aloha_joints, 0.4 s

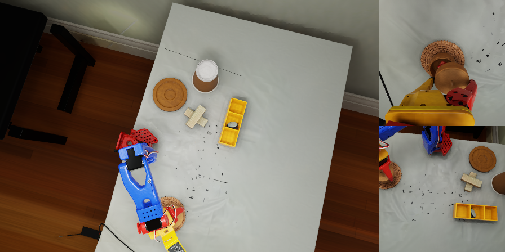R joints 59 -5 19 65 109, 114 -177 72, 10 -17 -98, 68 73 -5, 61. Camera 136 -7 800, -4 13 -99, 97 26 0
[1.022, -0.082, 0.324, 1.130, 1.897, 0.53]

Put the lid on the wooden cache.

[1.098, 0.000, 0.337, 1.054, 1.900, 0.47]
